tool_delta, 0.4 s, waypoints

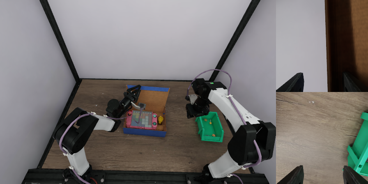R 317 649 419, -1 100 7, 98 0 19, 42. L 13 543 529, 63 -28 72, 2 94 34, 41. Camera 804, 1 73 68, 100 -1 0

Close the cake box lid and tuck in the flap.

R500500500500500500499 L504510503497500499501
